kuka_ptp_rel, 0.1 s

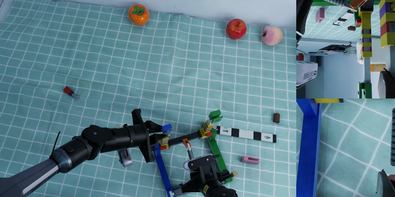R joints 51 80 -23 -73 13 92, 212 -111 56, 50 28 -82, 44 -90 -3, 16. L joints -33 82 -45 -89 24 -76, 274 2 192, 39 -77 -50, 90 43 3, 12. Camera -5 3 1022, 41 6 -91, 15 -99 0

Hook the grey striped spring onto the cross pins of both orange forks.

R: PTP_REL {A1 0.96, A2 0.16, A3 0.08, A4 -1.21, A5 1.27, A6 2.00}
R: GRIP(0.0)
L: GRIP(0.0)
